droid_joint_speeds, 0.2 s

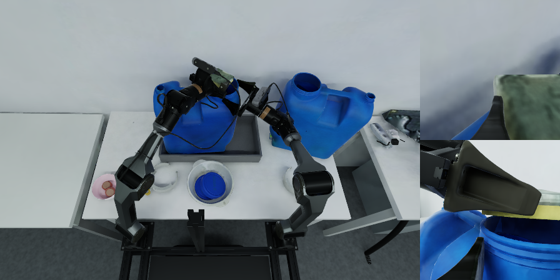R joints 6 99 -76 -63 -58 57, 445 -76 383, 52 84 18, 85 -53 1, 100. L joints -34 108 -126 -5 41 5, 464 -22 426, 77 -57 -30, -60 -80 -2, 72. Camera -129 21 996, 51 -2 -86, 0 -100 2

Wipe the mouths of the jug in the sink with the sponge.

[0.00, 0.00, 0.00, 0.00, 0.00, 0.00, 0.20, 0.16, -0.42, 0.79, -0.43, -0.51, 0.39, 0.39]
